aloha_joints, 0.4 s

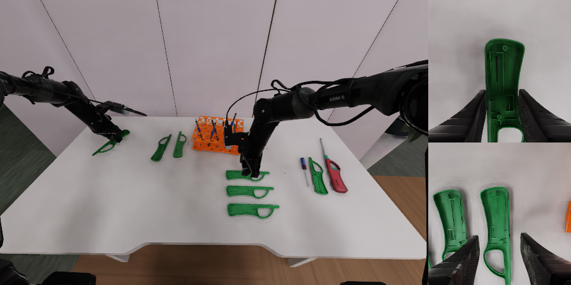R joints 27 118 -77 7 48 -64, 339 -95 55, -1 13 -99, 100 -1 -1, 44. L joints 16 128 -92 -12 47 46, 467 401 55, 22 -9 -97, -37 -93 1, 31. Camera 22 2 479, 71 1 -70, 2 -100 1
[0.274, 2.234, -1.610, -0.215, 0.828, 0.794, 0.32, 0.463, 2.063, -1.339, 0.128, 0.838, -1.121, 0.45]

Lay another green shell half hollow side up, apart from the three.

[0.079, 1.987, -1.140, -0.322, 0.634, 1.100, 0.21, 0.463, 2.063, -1.339, 0.128, 0.838, -1.121, 0.45]
